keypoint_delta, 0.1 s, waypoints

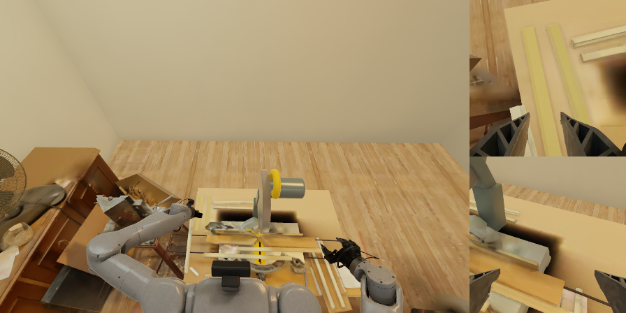R 403 940 316, -23 60 77, 95 -2 30, 78. L -256 1111 545, 10 87 49, 97 2 -25, 25. Camera 1239, -1 75 66, 100 2 0

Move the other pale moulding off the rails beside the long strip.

L497504460483511487489513473
